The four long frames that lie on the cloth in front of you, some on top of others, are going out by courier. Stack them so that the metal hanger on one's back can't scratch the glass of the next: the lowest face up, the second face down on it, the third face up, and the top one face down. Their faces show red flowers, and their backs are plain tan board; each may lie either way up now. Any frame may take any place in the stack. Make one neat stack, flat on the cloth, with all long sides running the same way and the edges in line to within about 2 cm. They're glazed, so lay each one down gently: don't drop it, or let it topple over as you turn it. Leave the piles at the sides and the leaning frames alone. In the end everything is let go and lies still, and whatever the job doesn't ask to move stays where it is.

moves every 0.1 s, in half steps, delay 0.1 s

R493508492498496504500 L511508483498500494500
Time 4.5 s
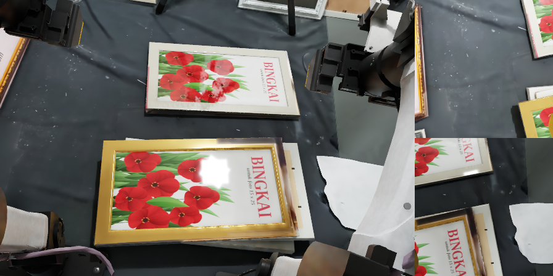C559 R569608342505588548599502485094 L448608360506588548599502485094

R489518487497490510500 L522518468497500490500
R476534474495482518500 L544530439495500480500
R468538466498474524500 L562530415496500472500
R457538459500468528500 L576530406498500466500
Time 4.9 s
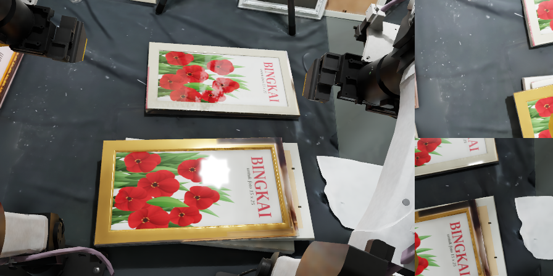C559 R567615338496591542599509489094 L452614352510590542599496485094

R453536461502464530500 L580534406495498462500
R451536463502462532500 L580538408493496460500
R451536465504462532500 L580540408493496460500
R454536467506462532500 L578538408493494460500
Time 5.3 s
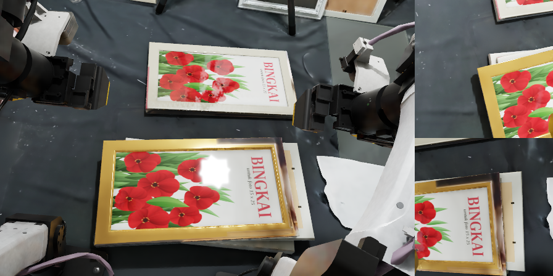C559 R562623330475590535597526502094 L464622336525589539597480484094

R454536467506462532500 L578538408491492459500
R460526475510466527500 L563530423489490465500
R467518482512472523500 L550526438488490471500
R477506494511480515500 L528512468490488479500
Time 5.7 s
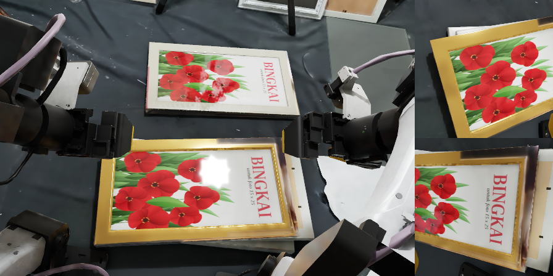C559 R556630324457586528590540515094 L475628322540584536592464483094

R486498501511488509500 L511506487493488488500
R492494505508494505500 L506498498497490492500
R492496505506498506500 L506496498500496494500
R494496502504498506500 L502498498
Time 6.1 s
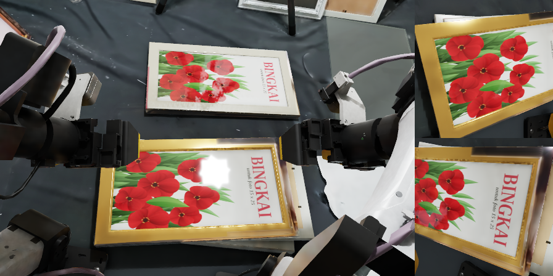C559 R555630324454584528589541521094 L476629320542584535591460489094

R494496502504498506500 L502498500
R496496502
R496498502
hold
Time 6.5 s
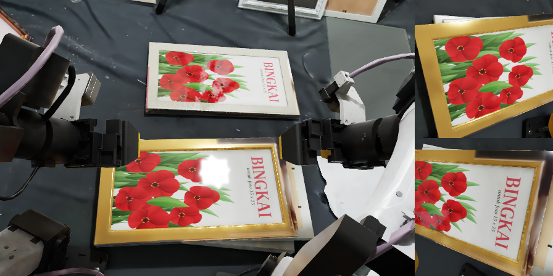C559 R555630324453583530588542522094 L476629320542583536591459489094

hold
hold
hold
hold
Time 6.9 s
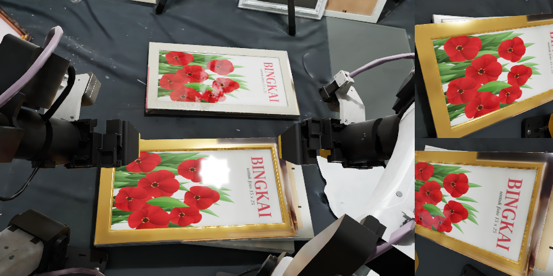C559 R555630324452583530588543522094 L476629320543583535590458489094

hold
R502512496498504500500 L500512498488496499500
R501524490496506502500 L500526498476492496500
R501530488496508502500 L500536498468490494500
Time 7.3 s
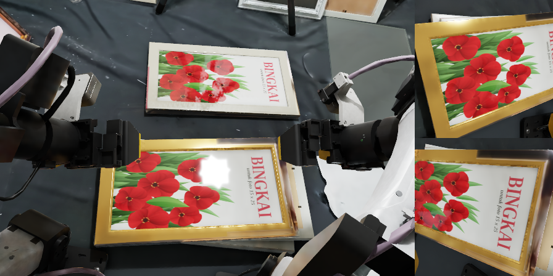C559 R554632323451582528587545520094 L476630320543584533590457492094

R501526490498510500500 L502540498463490493500
R501522490500510500500 L504538496463490491500
R501522490498510500500 L504536494465492490500
R503522490498510502500 L503536490463492491500
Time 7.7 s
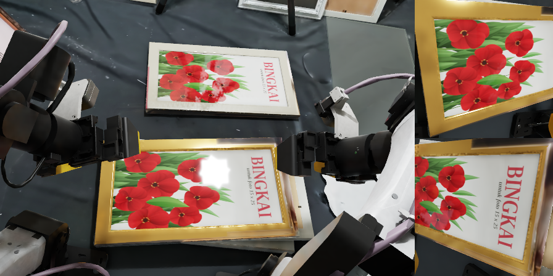C559 R554637321450582528587547516094 L476636321544587520588453508094

R503524490498510502500 L503538490463492491500
R503524490500510500500 L503538490463494493500
R501524492500510500500 L503540488463494493500
R503524492500510500500 L501540488463494493500
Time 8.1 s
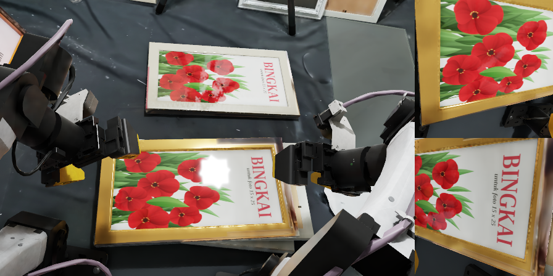C559 R554642319450582528586549511094 L476643320547588505586453523094

R503524490498512502500 L501540488463494493500
R503524490498512502500 L501540490466496494500
R503524490500512502500 L501540490466496494500
R503540482500512502500 L503558482461494493500
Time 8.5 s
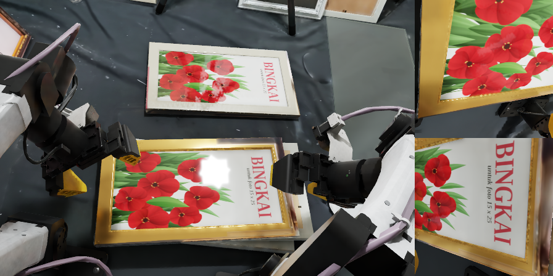C559 R554648317449581529585552505094 L476651318548587489583458536094

R500554472498514502500 L504574476457492493500
R497564462498506502500 L511580461470496494500
R497566458 L515574451484500495500
R500556466504494496500 L513552457492500497500
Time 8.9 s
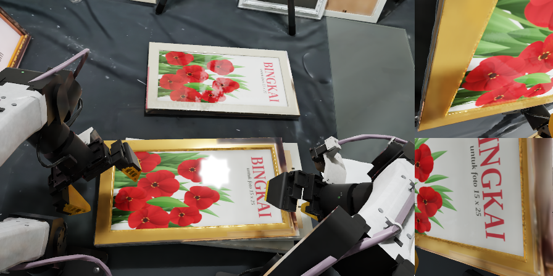C559 R553658311447579530583556497094 L477665313551583477581463545094

R502542476503492492500 L510536467496500496500
R505524488503492490500 L507516485
R505512492501494492500 L505506490
R506506496499496492500 L506498496
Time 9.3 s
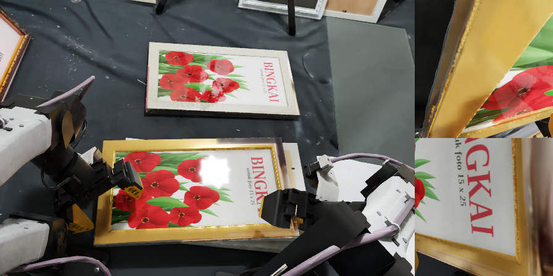C559 R553663308447579531583556500094 L477669310552582476581463545094

R506504496499498492500 L504498496
R506504496500498494500 L504498498
R506504496500498494500 L504498498
R506502498500498494500 L502498498
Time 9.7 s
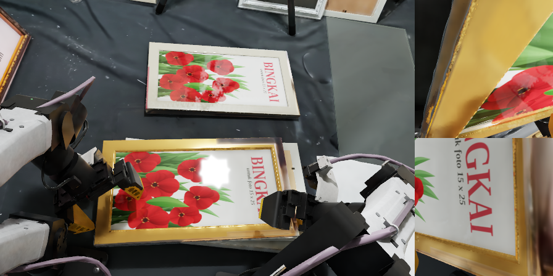C559 R553663308447579530583555501094 L478669310552582475581462545094

R506502498
R504500500
hold
hold
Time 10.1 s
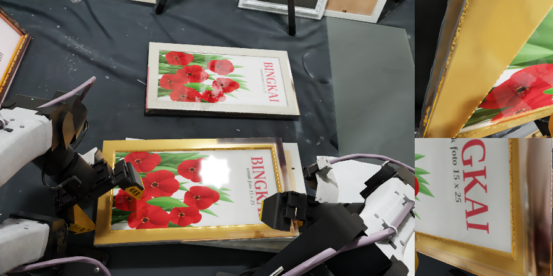C559 R553664307449580530584553501094 L478669309552582475581462545094

hold
R494498500498496500500 L508496499498500496500
R486498499498490502500 L514490497497500490500
R478498498496486502500 L524490494499506488500
R474498498496482502500 L528492492501514490500
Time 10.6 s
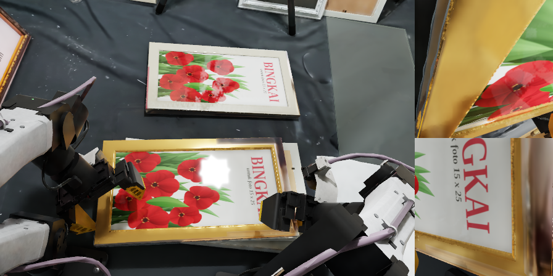C559 R553664307448581528585553504094 L479668309554580474580460545094

R474496496496488506500 L528488494501510488500
R470492498497496514500 L532480502499500480500
R462488499500504524500 L539468507496492470500
R456484499500506530500 L547458511493488462500
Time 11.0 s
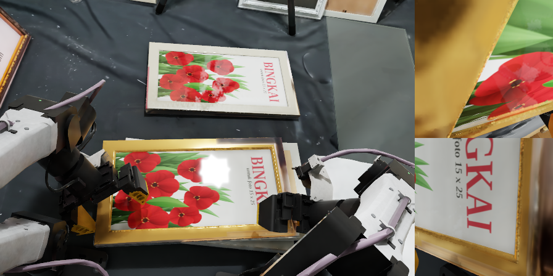C559 R552664307449582525586551507094 L480669308552581473583461540094

R446482500501508536500 L555446514493486454500
R438478500501512542500 L565436517492482444500
R438460504503512542500 L569418509502492448500
R438440506505510538500 L572400499512500449500
R439410514509510535500 L570368497527502450500
R439390520512512533500 L570344499537502451500
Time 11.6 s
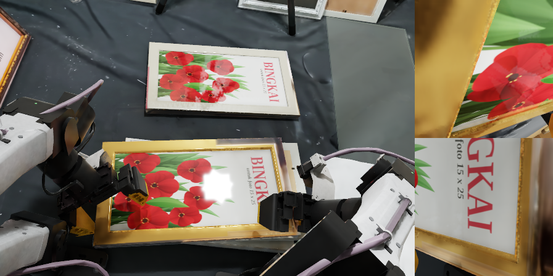C559 R552659307451583526587550507094 L480665307552583479584457534094

R436378529520512531500 L566328503537500453500
R432372535528512530500 L560328496529500456500
R429368547533508536500 L558338502525502456500
R428366559535506544500 L558342520533506458500
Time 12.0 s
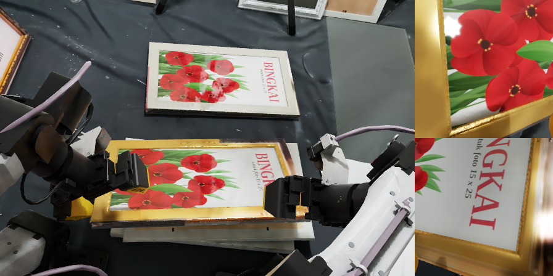C559 R553644310459584535591541509094 L481647309552586500584450521094

R426370563538502549500 L556352528535510459500
R424374565540498555500 L554362530537514459500
R422382566544492559500 L554376532535518461500
R423382568548488561500 L557380536535520461500
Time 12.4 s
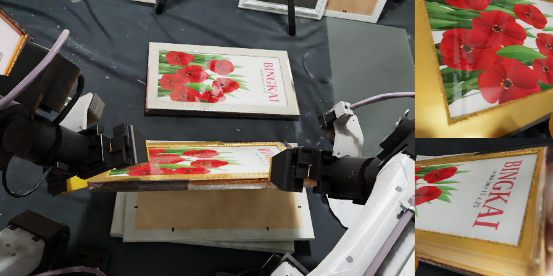C559 R553631319459578547591539515094 L481633317552583520583446511094

R417378572549484563500 L558384548533524462500
R413374574547478563500 L558382558533526462500
R409368577537474566500 L559374568527530462500
R405364577527470566500 L561364570521532462500
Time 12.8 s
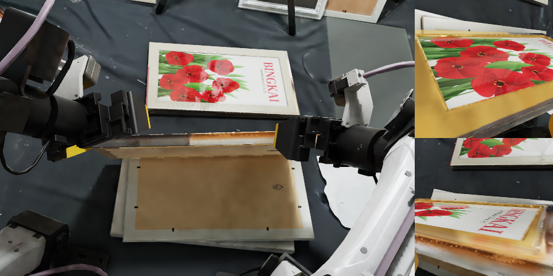C559 R552621332454567558588539526094 L480623329550580534583445505094

R410370583518470563500 L573362575515534461500
R414376582514470561500 L585368574511538459500
R430398587510472557500 L608396575507540457500
R442418592510472555500 L626422575503540458500
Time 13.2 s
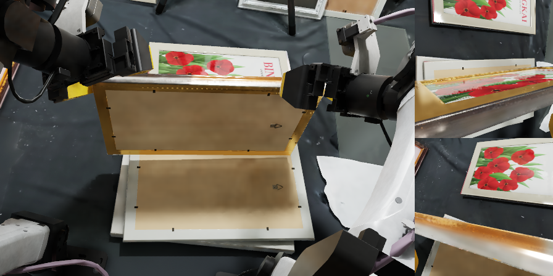C559 R554611349449562559586543529094 L481611348548579537585447502094

R449430598512472553500 L642436574503542458500
R449432600514472551500 L649440572499540458500
R443432596516470549500 L649446566499538458500
R435434595516468549500 L649450560497538460500
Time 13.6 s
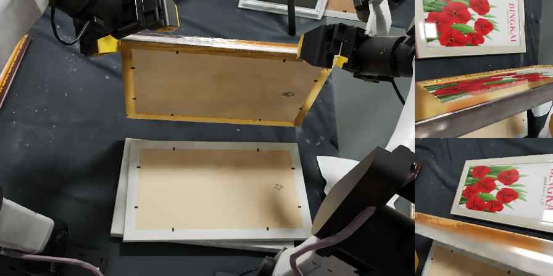C559 R564612367449562559585545526094 L491611367551579536585447498094

R417464572515468547500 L633476533497536460500
R399492549513466547500 L617502512497536460500
R382508528510464549500 L602516491495534462500
R375524523504464552500 L595532483491536465500
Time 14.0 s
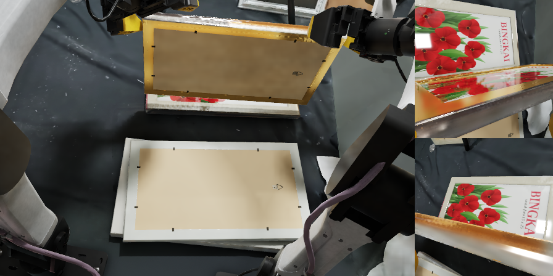C559 R569617379450560562586543527094 L497615379552577538584446495094

R366514540506462552500 L596522501493536464500
R359494554510460551500 L598504519499538464500
R351474573514458551500 L599488539507538463500
R343464581514456551500 L604474553513542463500
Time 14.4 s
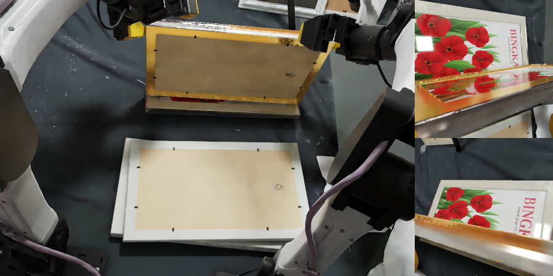C559 R569626389449558564586542530094 L496625389550577539584446497094

R342472591508454552500 L615466560519546463500
R336478596502452550500 L621474562521548462500
R330496592499452548500 L624492557515548463500
R324510587501452546500 L630504551510550465500
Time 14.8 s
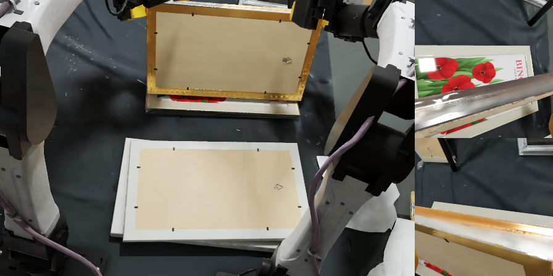C559 R568630409448556565585543531094 L496629408550572547584447492094

R320536563499450546500 L633528531506550466500
R319560545499450546500 L635546514503552464500
R320580513495450546500 L635566480499552464500
R321602489491450547500 L635584454495552464500
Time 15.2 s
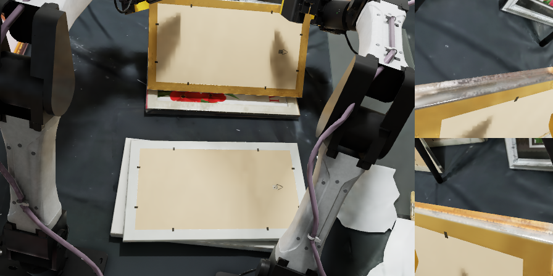C559 R568641422449553568585540533094 L496640422550569553584448488094

R319600469485450547500 L634584432490552467500
R319596461483450547500 L633580422486552467500
R321556463485450547500 L635542426488550467500
R321516467489450547500 L635504430490550467500
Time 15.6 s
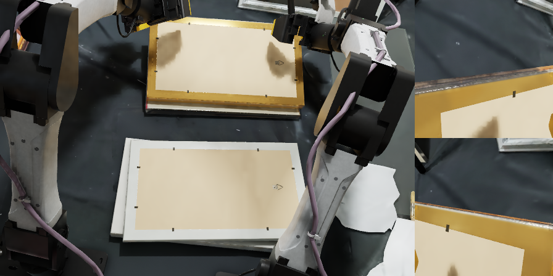C559 R568658422449555566585543531094 L495656421550570551584448488094

R321492471493450547500 L636478436493550464500
R321486471495450546500 L636472438495550464500
R321486471495450546500 L636472436495550464500
R321486471495448546500 L636472436495550464500
